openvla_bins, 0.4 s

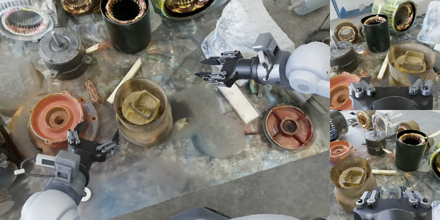R 95 -110 874, -68 -10 73, 46 -83 31, 38. L -163 41 857, 18 -54 82, 96 27 -3, 85. Camera 1000, 0 -35 -94

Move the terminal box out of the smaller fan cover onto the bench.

75 123 143 125 126 113 68 148 116 131 109 134 154 229
